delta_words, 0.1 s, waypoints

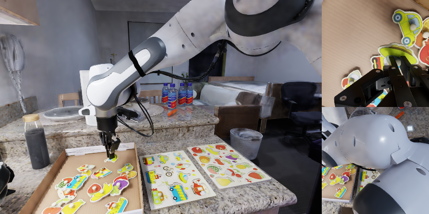R -201 335 554, 1 100 0, 70 -1 -72, 12. Camera 413, 0 25 97, 100 0 0

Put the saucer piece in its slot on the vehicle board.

R right 34 up 5 near 7 cw 17 tipleft 1 close 12
